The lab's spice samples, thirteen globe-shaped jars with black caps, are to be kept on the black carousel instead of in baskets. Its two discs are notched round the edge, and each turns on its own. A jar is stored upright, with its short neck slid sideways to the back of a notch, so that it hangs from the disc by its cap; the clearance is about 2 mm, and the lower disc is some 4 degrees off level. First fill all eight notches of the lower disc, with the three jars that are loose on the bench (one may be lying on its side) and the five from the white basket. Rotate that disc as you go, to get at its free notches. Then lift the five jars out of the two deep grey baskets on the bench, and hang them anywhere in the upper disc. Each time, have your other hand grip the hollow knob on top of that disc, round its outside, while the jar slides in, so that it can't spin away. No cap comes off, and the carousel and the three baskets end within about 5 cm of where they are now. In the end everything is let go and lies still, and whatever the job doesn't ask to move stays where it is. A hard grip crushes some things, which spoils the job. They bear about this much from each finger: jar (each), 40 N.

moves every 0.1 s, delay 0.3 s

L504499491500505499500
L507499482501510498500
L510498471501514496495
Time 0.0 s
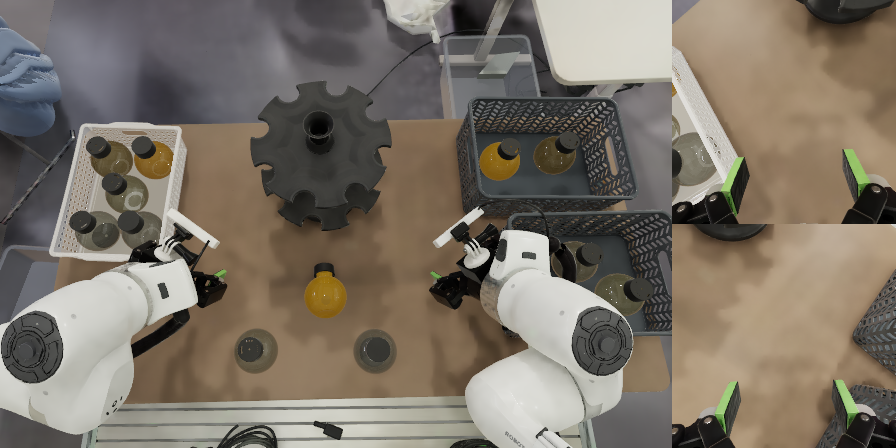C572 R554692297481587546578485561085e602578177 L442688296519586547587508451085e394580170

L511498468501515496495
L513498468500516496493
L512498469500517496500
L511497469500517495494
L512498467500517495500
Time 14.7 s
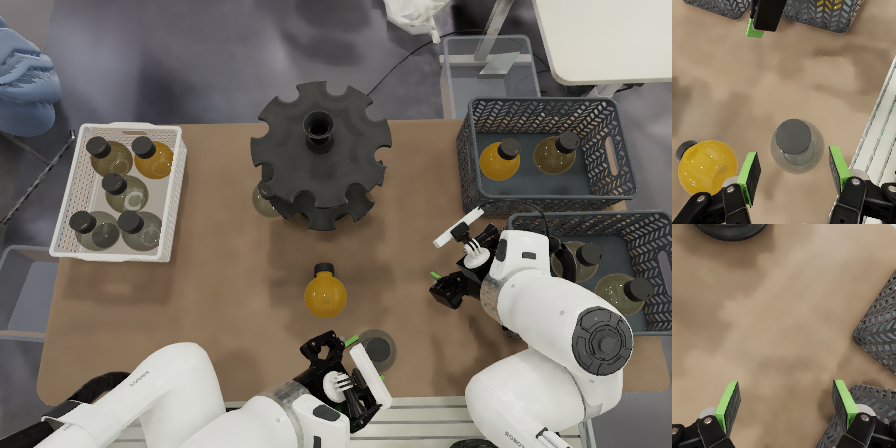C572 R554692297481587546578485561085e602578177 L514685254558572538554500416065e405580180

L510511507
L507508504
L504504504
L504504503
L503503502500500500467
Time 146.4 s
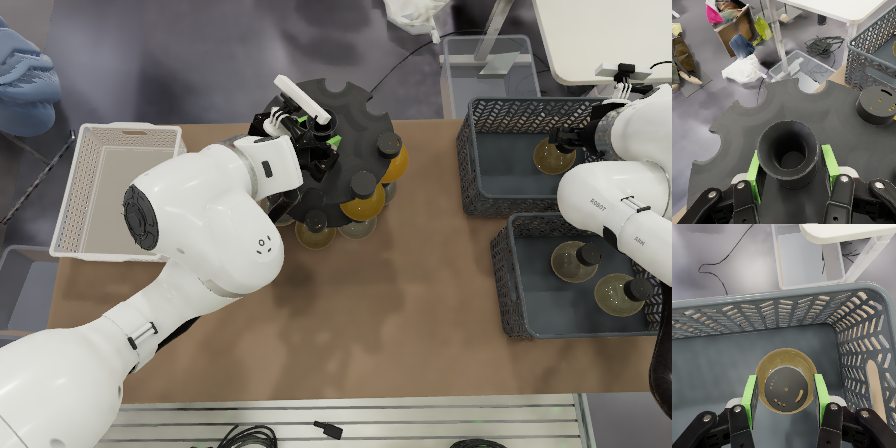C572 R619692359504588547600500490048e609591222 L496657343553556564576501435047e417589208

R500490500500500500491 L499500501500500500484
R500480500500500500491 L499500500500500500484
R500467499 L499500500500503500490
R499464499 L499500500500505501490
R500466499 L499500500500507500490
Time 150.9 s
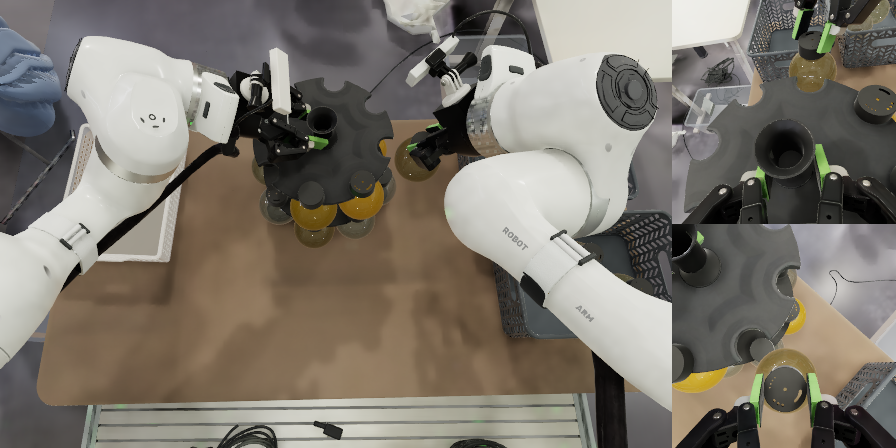C572 R536657337467588535570498571041e595582203 L497657343581557509509503400038e410597223

R498499500
hold
hold
hold
hold
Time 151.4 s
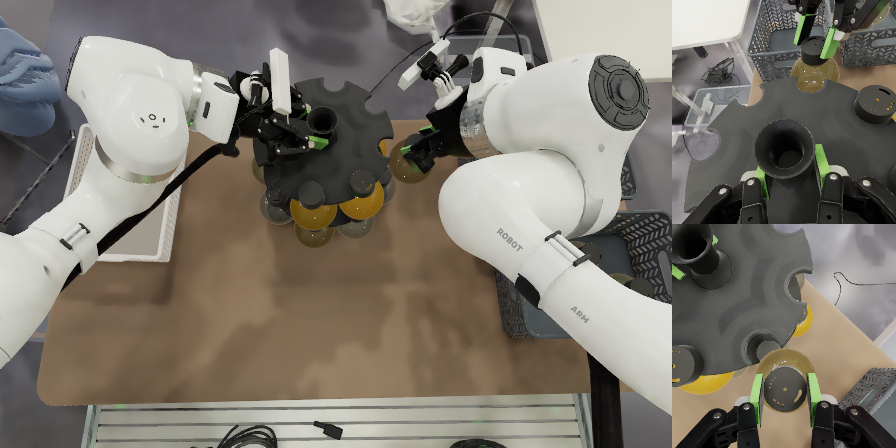C572 R534657337466588534568498573041e595583203 L497657343581557509509503400038e410597223

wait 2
R494501501
R489502502500499501490
R485502503
R486501504500498500490
R492499502
R493499502
R494500502
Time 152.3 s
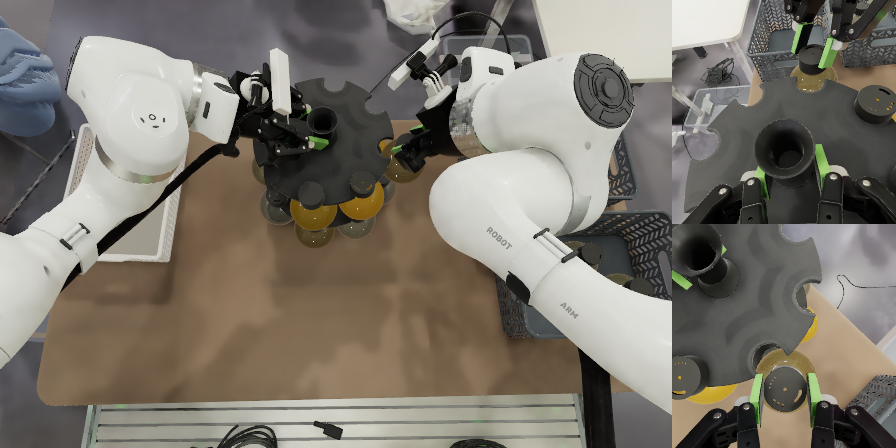C572 R530658337465587534567498574041e595583205 L497657342581557509509503400038e410597223

R492501501500499500490
R493500501
R494499502
R493500501
R493500502500499500490
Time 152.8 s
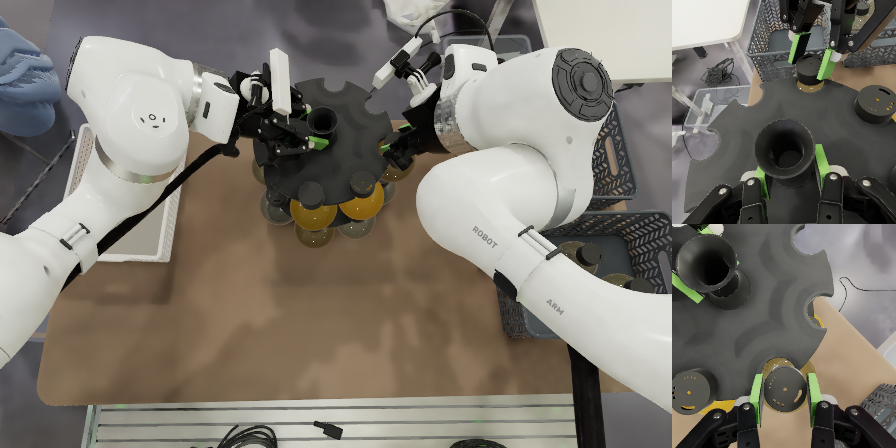C572 R526658338465588533565498576041e594584208 L497657342581557509509503400038e410597223

R494500502
R496500501
R498500500
hold
hold
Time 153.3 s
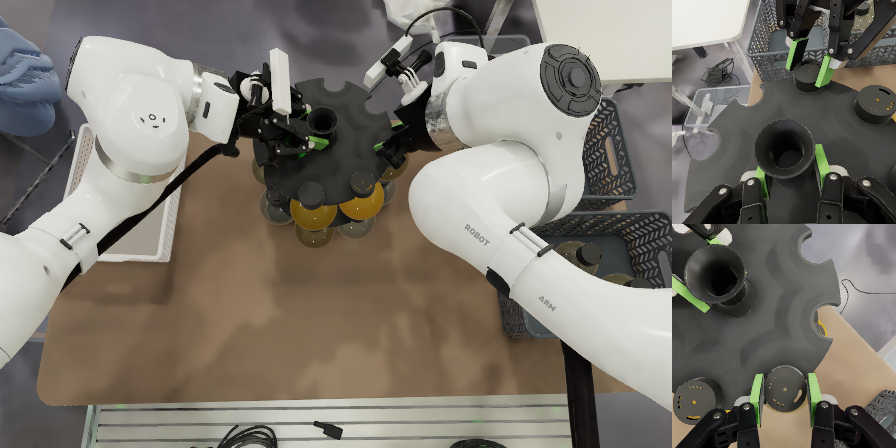C572 R523658339464588532564498577041e594585209 L497657342581557509509503400038e410597223

R499499500500500501523
R500499500500500500523
R500499500500500500523
R501501499500500500514
R508493496500501500506
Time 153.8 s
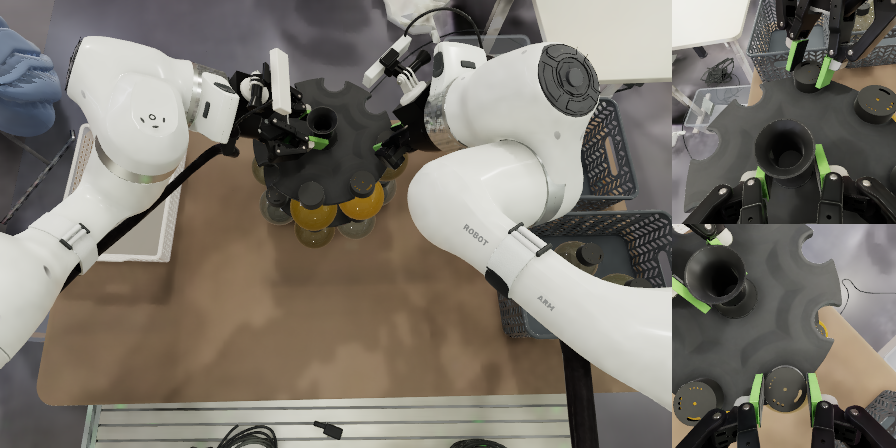C572 R522658339464588532564498576046e594585209 L497657342581557509509503400038e410597223

R515486493
R523481487500503500500
R526483485500504500500
R529494484500505500500 L500500500500500500527
R530501483499506500500 L500500500500500500527
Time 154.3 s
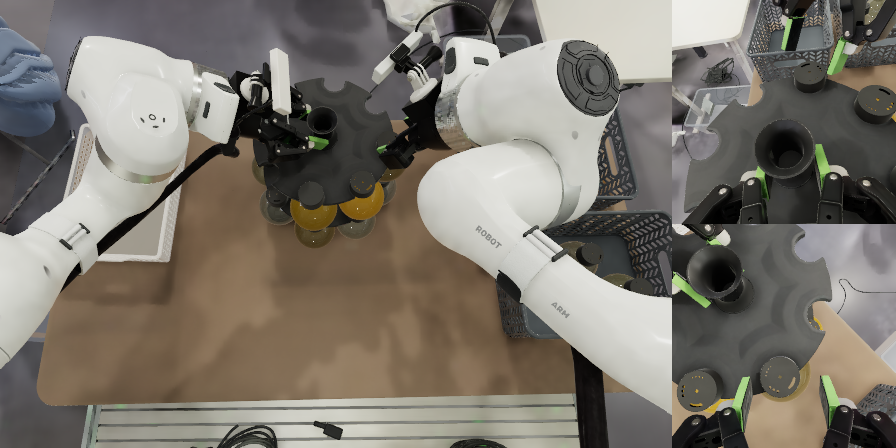C572 R526654337465587533566498575065e594584206 L497657342581557509509503400038e410597223

R531508484499507500500 L500500500500500500526
R530508484500508501500 L500500501501500500518
R530510484500508501500 L500500501501495500509
R531511484500508500500 L500500501500490500500
R530510485500508500500 L502500498500485500500
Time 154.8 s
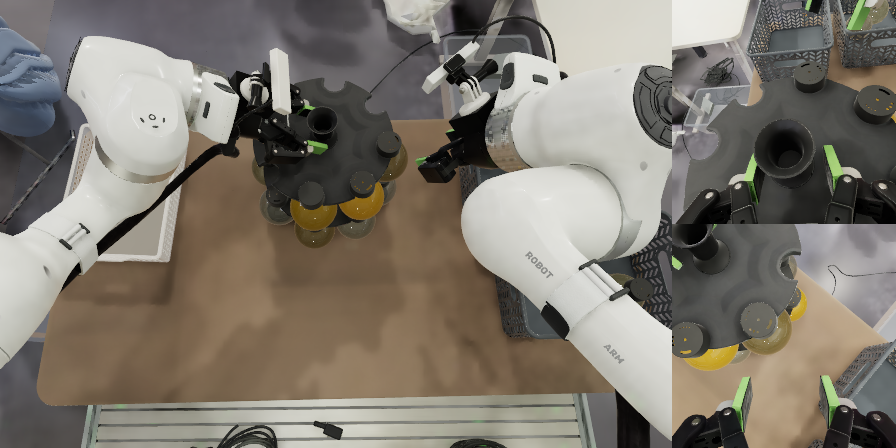C572 R542652330469588536574499567065e595580193 L497657342581557509509503400059e410596223

R529509484500509500500 L502500498500483500500
R530509484501509500500 L501501499501483499500
R530509484500509500500 L501501499500483499500
R530510484500509501500 L500501500500483499500
R530509485500509500500 L501500500500483500500
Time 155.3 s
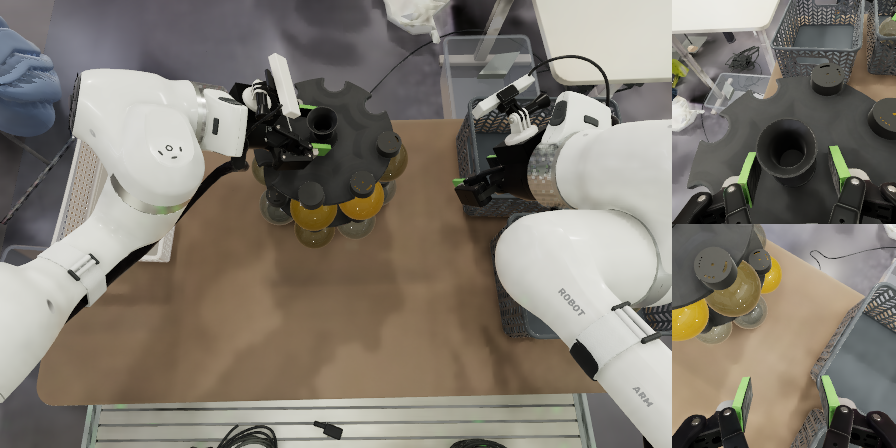C572 R558657322474588540584499555065e595578182 L496656343577558527531503405064e411592216

R530509484500509500500 L501500499500483500500
R529509484500509500500 L500501500500483500500
R530509484500509500500 L500501499500483499500
R530510484500510500500 L500500500500483499500
R530509484500510500500 L500500499500486500500
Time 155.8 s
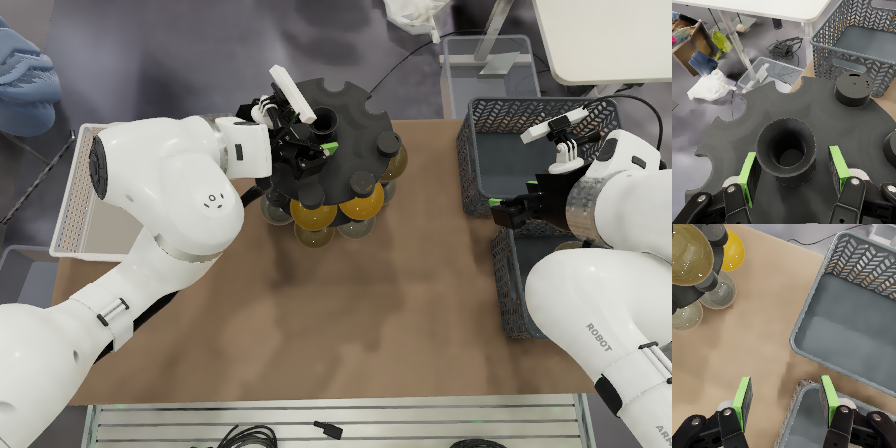C572 R574662315481588544592500540065e595579172 L496657343566557549558502419064e414589210

R530509485500510500500 L500500500500489501500
R530509485500510500500 L499501501500494500500
R530509484500510500500
R530510484500511500500
R530510484500511500500
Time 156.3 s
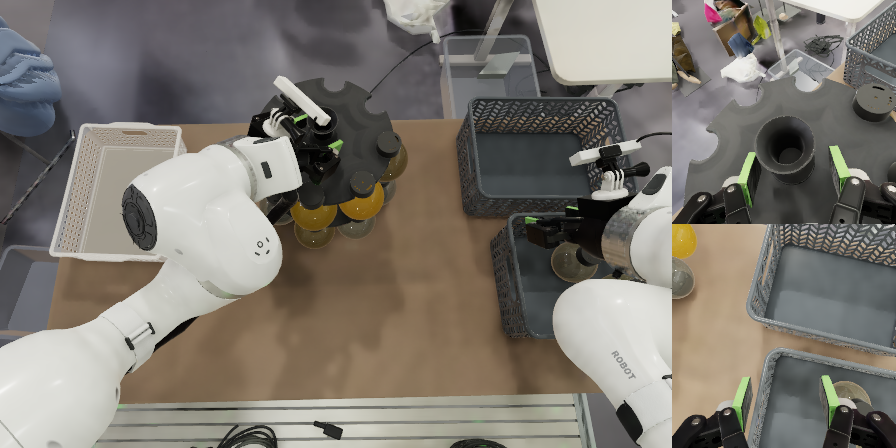C572 R589667307489588546597500523065e593580164 L496657342553557564576501436064e417589208

R530511485500511500500
R528511486500510500500
R517507491500506500500
R513506493500505500500
R514505493500506500500
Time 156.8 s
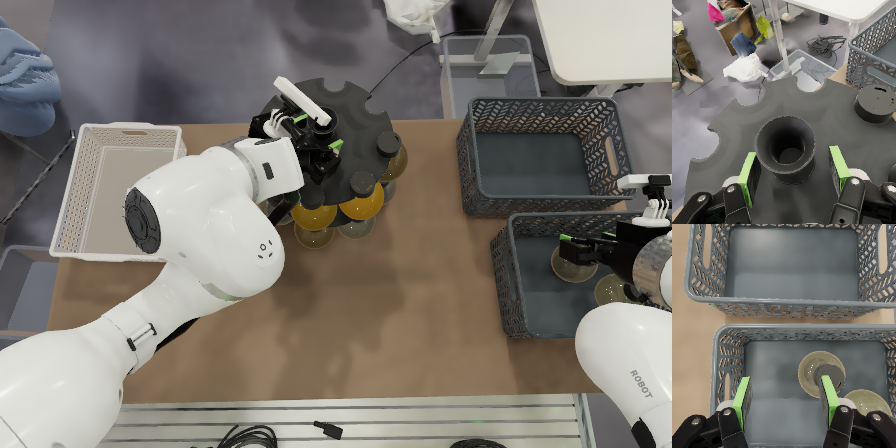C572 R605673299498588547600501503065e590581159 L496657342552556564577501436064e417589208

R517507492500506499500
R512506494500504499500
R505503497
R506502497500502500500
R506502497500503500500
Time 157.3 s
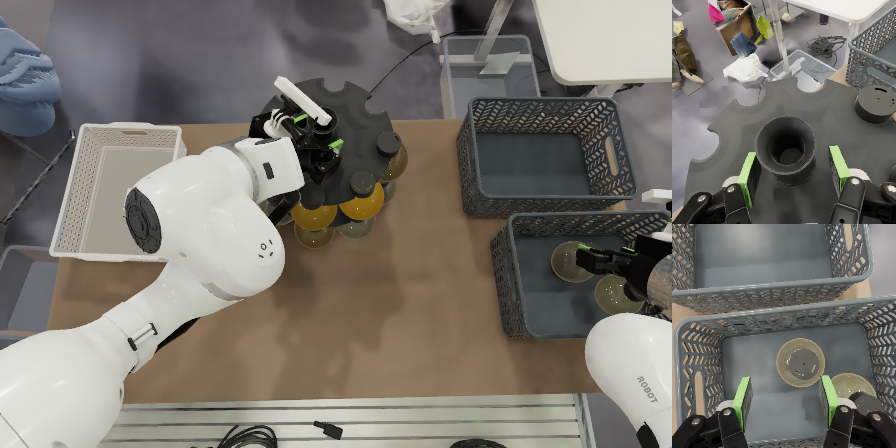C572 R613676296503588547600501493065e588582157 L496657342552556564577501436064e417589208

R507503496
R506503496500502500500
R506503497500502500500
R507503497500503500500
R503502498
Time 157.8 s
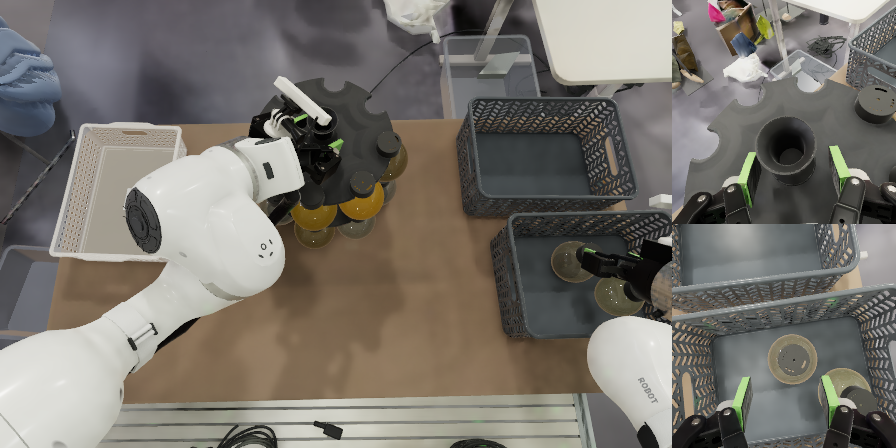C572 R616678294505588547599501489065e588582157 L496657342552556564577501436064e417589208

hold
hold
hold
hold
R502508505 L499500501
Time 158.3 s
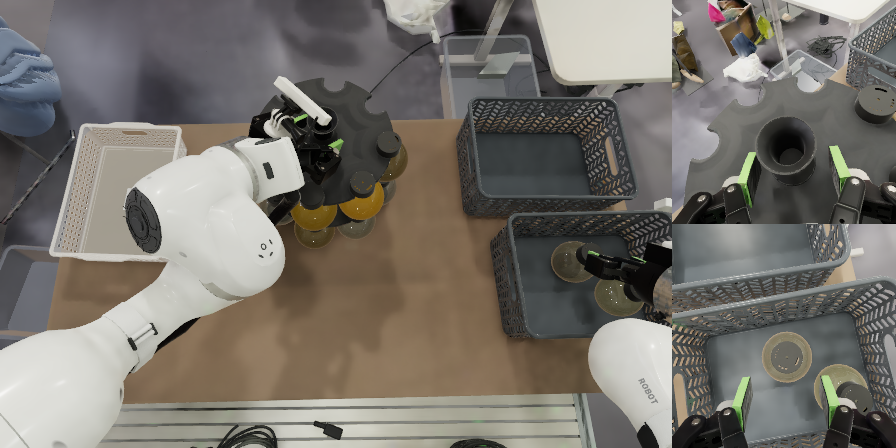C572 R618679293506588547599501486065e588582158 L496657342552556564577501436064e417589208

R503516510
R503525515
R502525516
R501520512
R502514509
R501509506
R501508505
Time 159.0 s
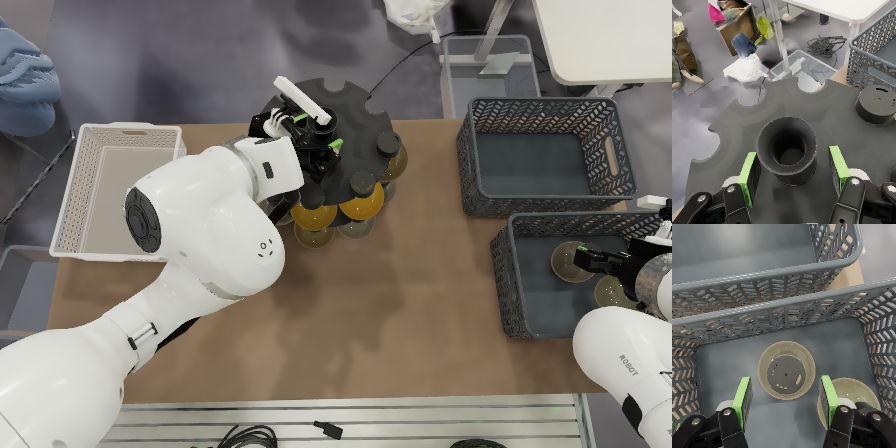C572 R619688298506588546599501485065e591579169 L496657343552556564577501436064e417589208

R500505503501499500468 L500500500500500500460
R501502502501499500468 L500500500500500500460
R500500501500500500471 L500500500500500500461
R500500500500500500480 L500500500500500500470
R500500500500500500489 L500500500500500500479
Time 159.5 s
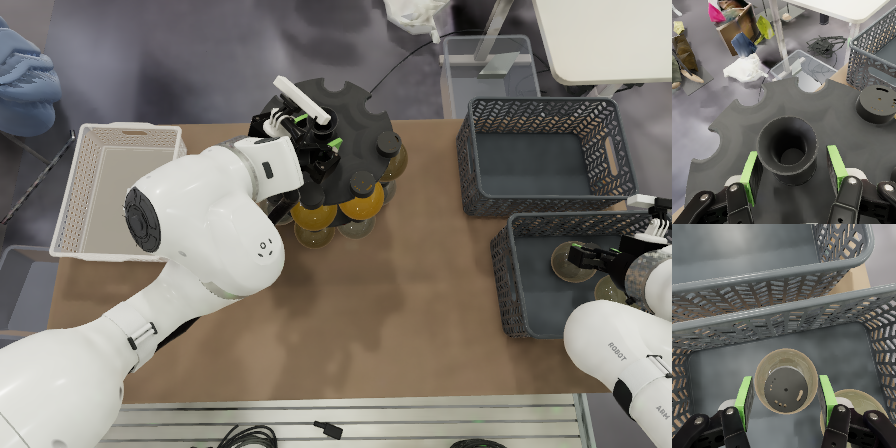C572 R619692300506588547599501486057e594578175 L496657343552556564577501436056e417589208

R500500500500500500491 L499500501500500500484
R500489500500500500491 L499500501500500500484
R500478500500500500491 L499500501500500500484
R500466499 L499500501500503500490
R500464499 L499500501500505500490
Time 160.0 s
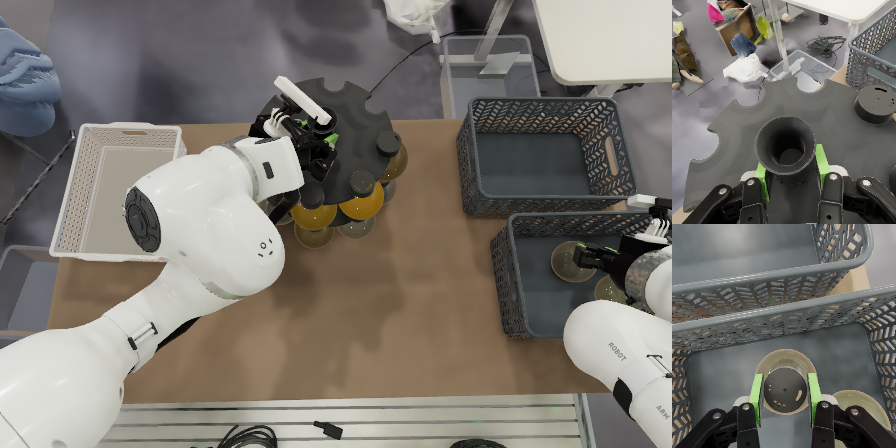C572 R619692301506588547599501486042e593579174 L496657343552556564577501436038e417589208

R501464499 L500500500500507500490
R501479500 L500500499500504500490
R500479500 L500500499500505500490
R498474502499499500490 L501500499500506500490
R496461502 L501500499500509500490
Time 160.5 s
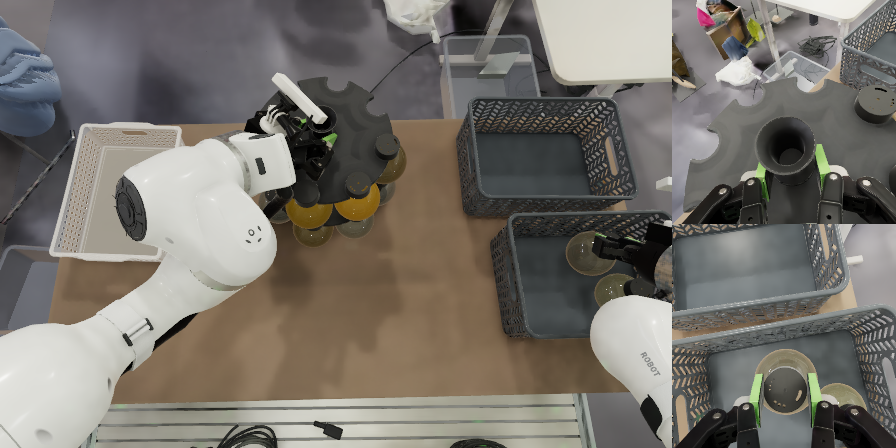C572 R619676300506588548599501486042e589580164 L496657343556556560572501431038e416589209

R497474500499499500490 L500500499500505500490
R491482503500496499490 L500500499500508500490
R484481508500493499490 L501500499500511501490
R485480508500494500490 L500500499500510500490
R482487508499493500490 L501500500500510501490
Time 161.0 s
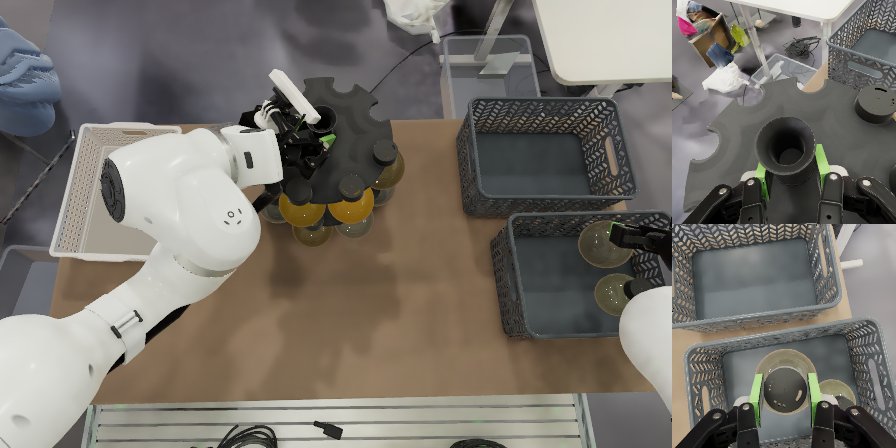C572 R617663301505588547599501489042e587582158 L496657343562556554565502424038e414589209

R476494511500491500490 L502500499501513501490
R466495516500489500490 L501500500500517500490
R468497516500488500490 L501501500500517500490
R469501516500489500490 L502500499500516501490
R468500516501489501490 L502500499500516501490
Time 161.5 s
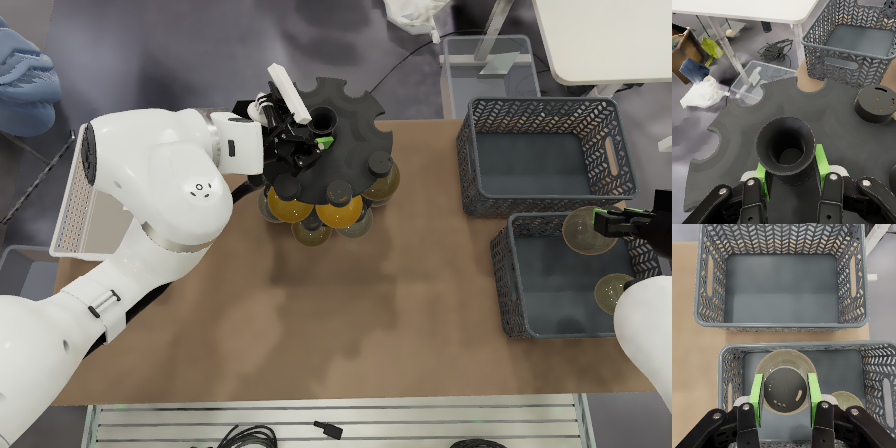C572 R606656306499588548600500504042e589581159 L496657343572557540547503412038e412590212

R468500516501489500490 L501500499500515501490
R468500516500489500490 L501501500499513501490
R468501516500490500490 L501501499500512501490
R468501516500490500490 L502500499500511501490
R468500516501490500490 L502500499500506500490
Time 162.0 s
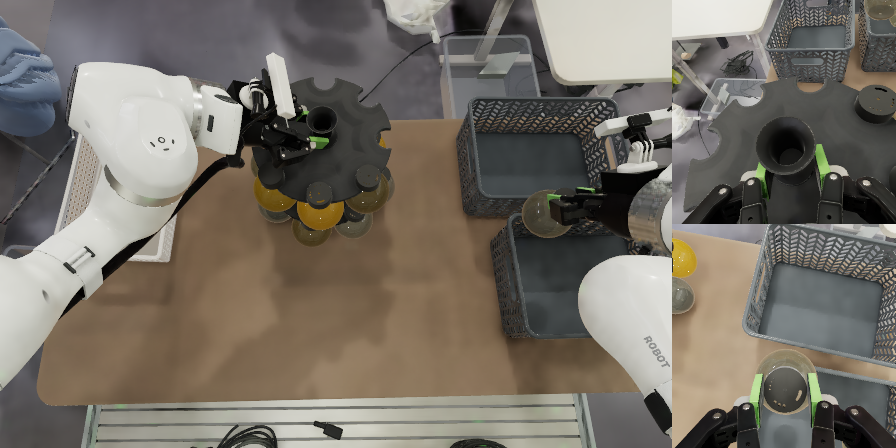C572 R589656313489588547597499525042e593579166 L496657343580557519521503402038e410594219

R467500517501490500490
R468500517500490501490 L502500498
R468500516500490501490 L502500498
R468500516500490500490 L502500498
R467500515500490500490 L502500499
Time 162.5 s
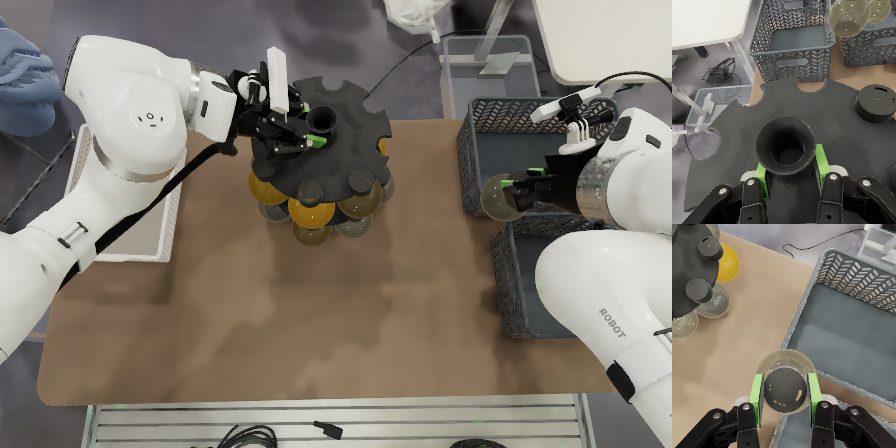C572 R572656320481588544591499542042e595578175 L496657343581557510510503401038e410597224

R468500516500491500490 L501501499
R469500517500491500490
R468501516500491499490
R469501515500492500490
R482499510500495500490
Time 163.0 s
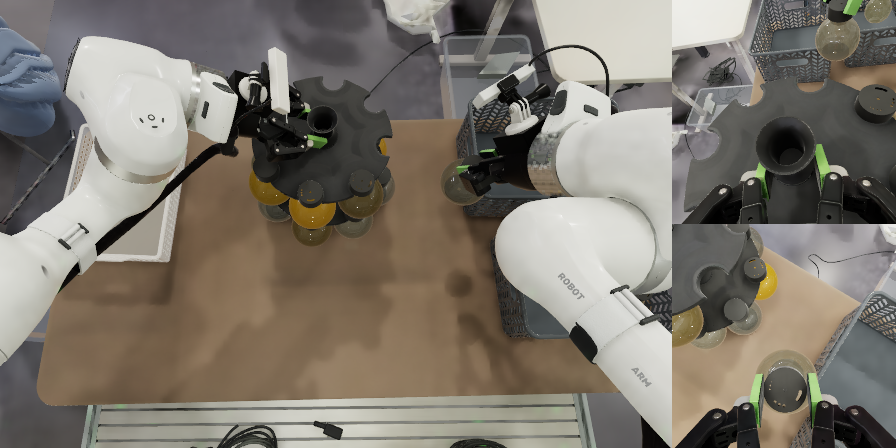C572 R555656328473587540581499558042e596579187 L496657343581557510510503401038e410596224

R486499508500496500490
R485500508500496499490
R482501509500495500490
R487501508500496500490
R495499504
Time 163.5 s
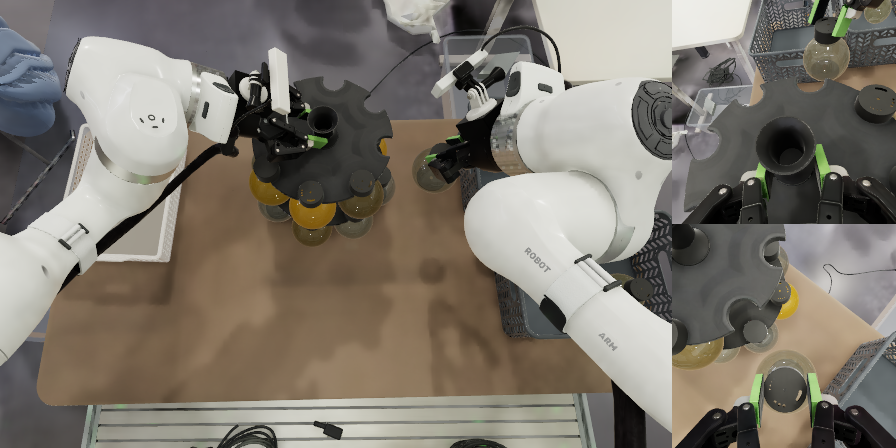C572 R543657333468587537574498567042e596580196 L496657343581557510510503401038e410596224

R493499503
R493500504500499500490
R492500505500498500490
R493500504
R494500504500498499490
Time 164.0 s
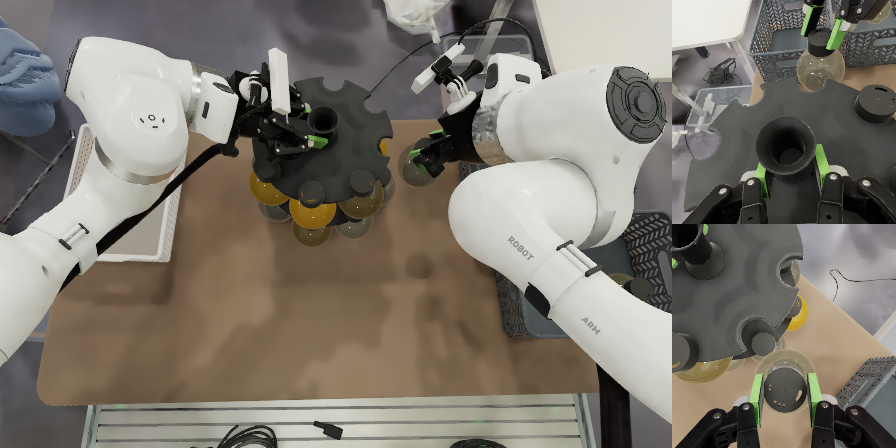C572 R537657335467587536571498571042e595582200 L496657343581557510510503401038e410596224

R493500504
R496500503
hold
hold
hold
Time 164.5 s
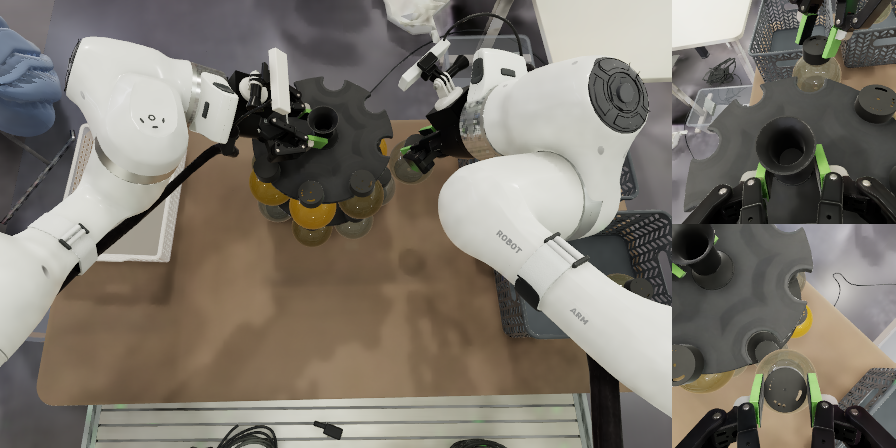C572 R534657337466587535568498573042e595582203 L496657343581557510510503401038e410596224

hold
R495500502500499500490
R489501504
R485501505500498500490
R485501505500498500490
R492500503
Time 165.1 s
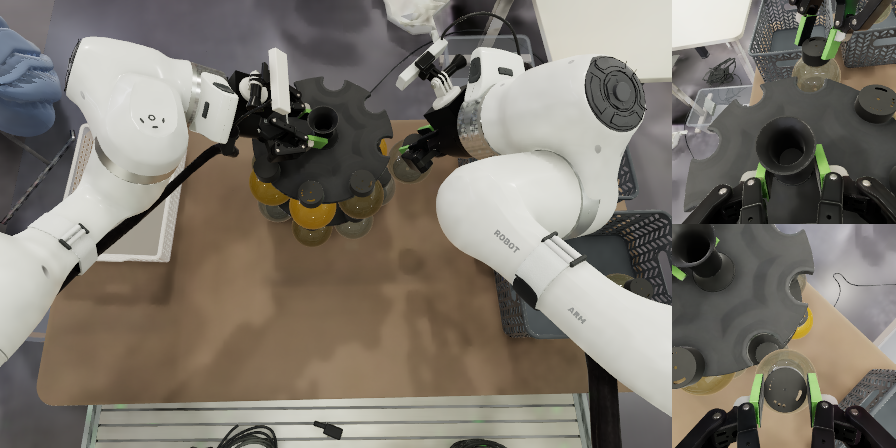C572 R532657337466587535568498573042e595583204 L496657343581557510510503401038e410596224

R493500502
R493500502500499500490
R492500502
R494501502
R494501502500499500490
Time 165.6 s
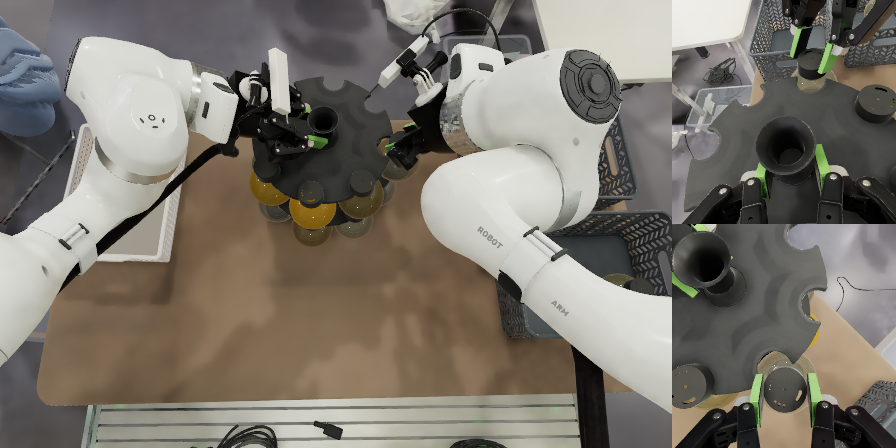C572 R527657338465587534566498575042e594584207 L496657343581557510510503401038e410596224

R492500502
R493500502
R494500502500499500490
R496500501
R498501501
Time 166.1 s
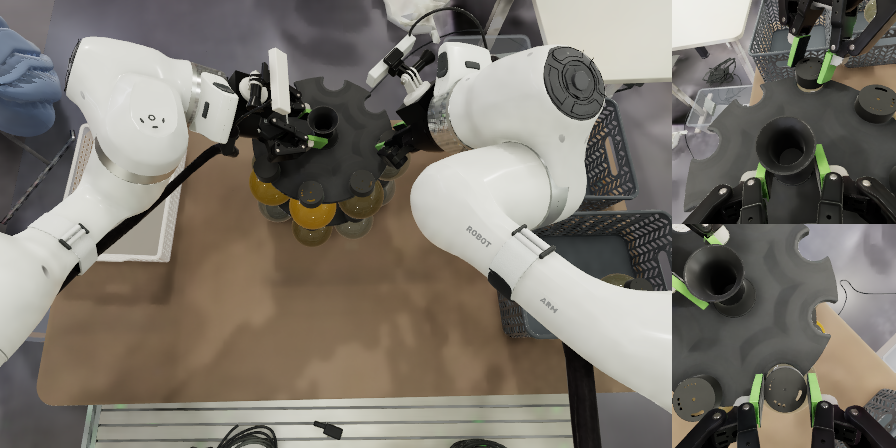C572 R523657339464587533565498576042e594585209 L496657343581557510510503401038e410596224

hold
hold
R500500501500500500523
R500500501500500500523
R500500501500500500523
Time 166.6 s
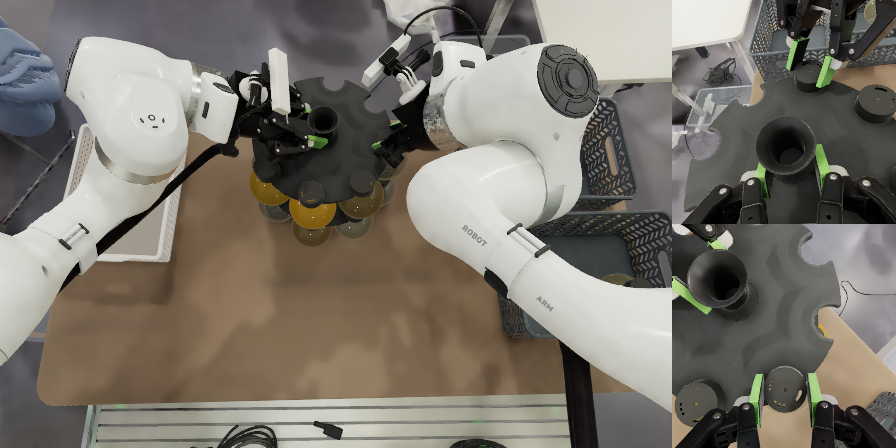C572 R522658339464587533565498576042e593585210 L496657343581557510510503401038e410596224

R500501500500500500514
R507493496500500500506
R514485493500501500500
R524480487499503500500
R527482484499504500500
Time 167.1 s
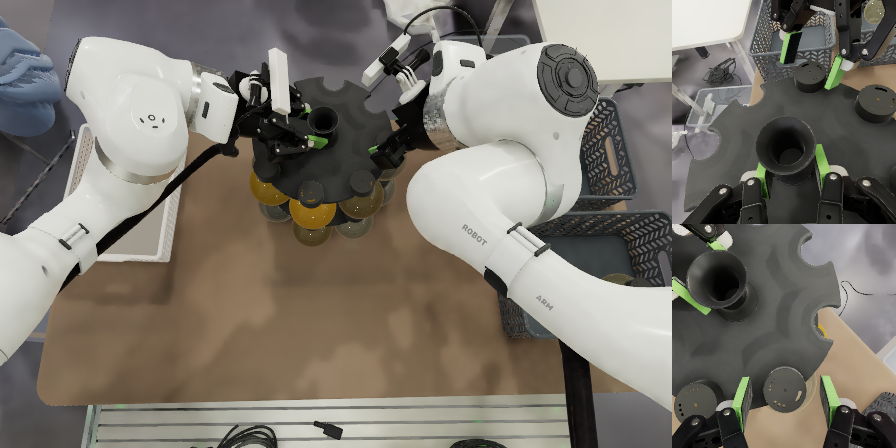C572 R522657339464587533565498576065e594585209 L496657343581557510510503401038e410596224

R529493482500505500500 L500500499500500501527
R530500481500506501500 L500500499500500501527
R530506481500507501500 L500500500500500501526
R530507482500507500500 L499497502500500500518
R530508482500507500500 L499497502500495499509
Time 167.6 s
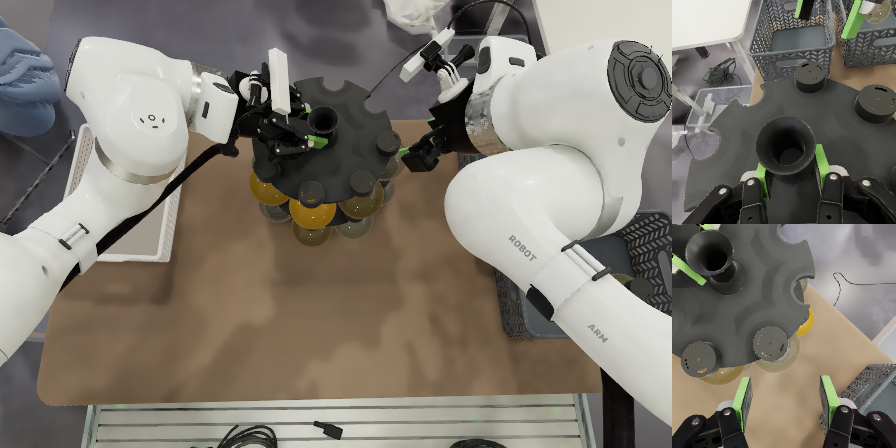C572 R535650333467588535570498572065e595581198 L496657343581558509509503400042e410596223

R530508482500507501500 L499499501500490499500
R530507482501507501500 L501500500501485500500
R530507481501508500500 L501499498500483500500
R530508481500508500500 L501499499500483500500
R530508481500508500500 L499501499500483500500
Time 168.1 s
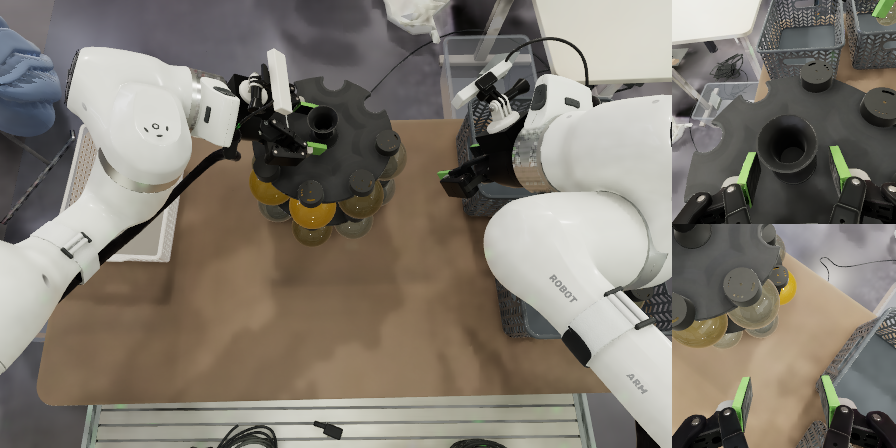C572 R551654325471588538578499562065e595579185 L496657343580557517519503402064e410595221

R530508483500508501500 L500500500500483500500
R530508482500509500500 L500500500500483499500
R530507481500509500500 L500499500500483499500
R530507482500509500500 L500500500501483500500
R530508481500509500500 L501499499501483500500
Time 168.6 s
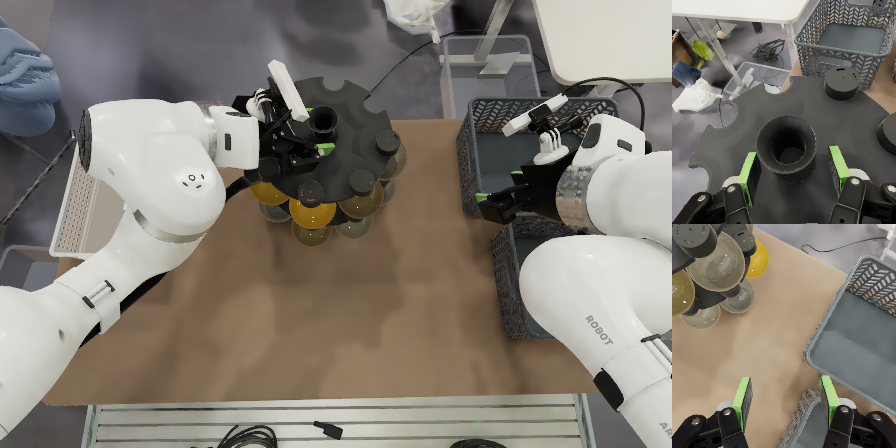C572 R566658316477588542587499550065e595578173 L496657343571557540548502412064e412590212

R530508482500509501500 L500500499500483500500
R530507482501509501500 L499499500500486500500
R530507482501509500500 L499499501500489500500
R530508481500510500500 L499500501500494500500
R530508482500510500500
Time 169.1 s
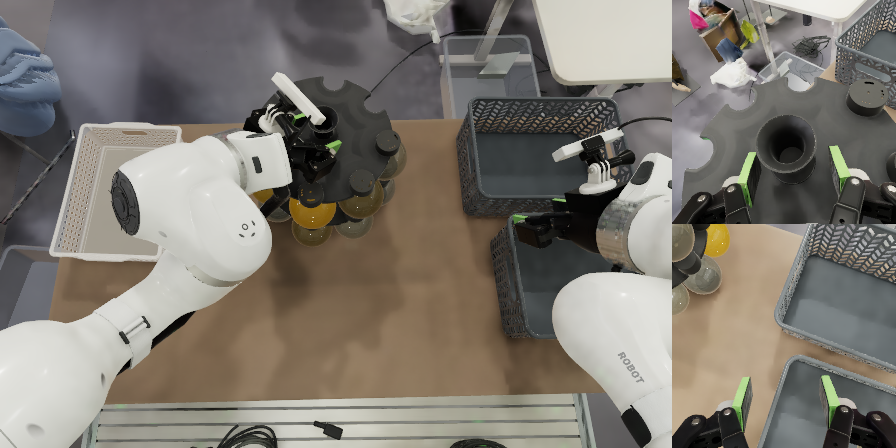C572 R582662307484588544594500535065e594580163 L496657343557556560572501431064e415589209

R531507482500510500500
R530508482500511500500
R530508481500511500500
R531508482500511500500
R531508482500511500500
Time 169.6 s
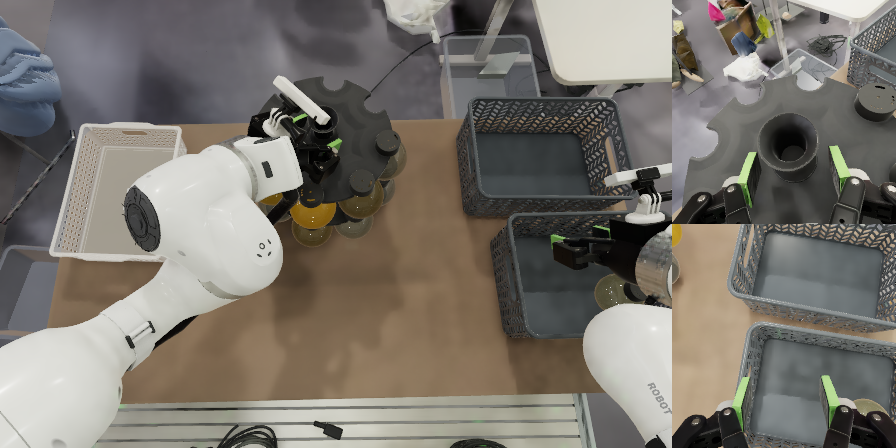C572 R598666298491588547598500518065e591582154 L496657343552557564577501436064e417589208

R531507482500511500500
R530508481500512500500
R530508481500512499500
R530510482500512499500
R528510484500511500500
